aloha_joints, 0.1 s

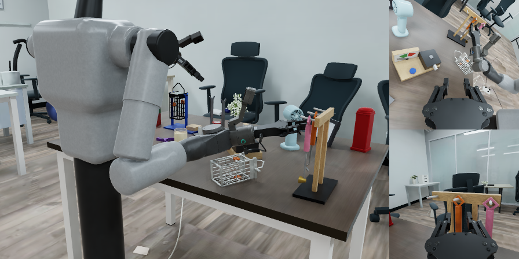R joints -23 5 5 -115 -4 -6 -63, 314 -503 190, 39 -89 22, -91 -40 -2, 32. L joints -84 35 79 -81 -88 49 -42, 438 -60 289, -13 -88 -47, -86 -14 50, 32. Camera -606 -781 417, 79 56 -26, 58 -81 0
[-1.467, 0.607, 1.382, -1.415, -1.542, 0.859, -0.730, 0.44, -0.406, 0.094, 0.092, -2.000, -0.069, -0.101, -1.106, 0.44]

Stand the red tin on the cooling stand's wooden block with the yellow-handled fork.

[-1.496, 0.639, 1.462, -1.434, -1.427, 0.787, -0.857, 0.45, -0.425, 0.077, 0.065, -2.010, -0.093, -0.109, -1.124, 0.44]
